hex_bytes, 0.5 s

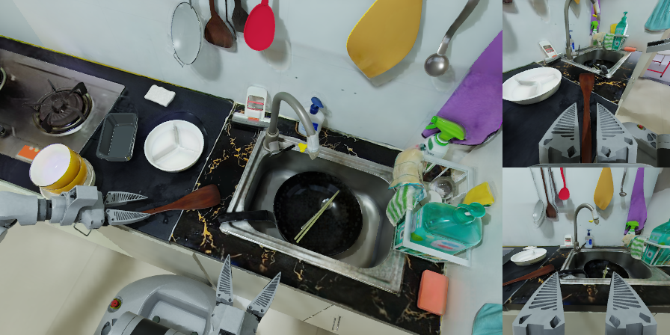R -1 855 172, 30 34 89, 95 1 -32, 119. L -324 934 364, 78 57 24, 29 0 -96, 44. Camera 1157, -1 88 47, 100 1 0

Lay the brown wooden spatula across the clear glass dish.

80080080080080080001C80A7FD95B800800800A1D
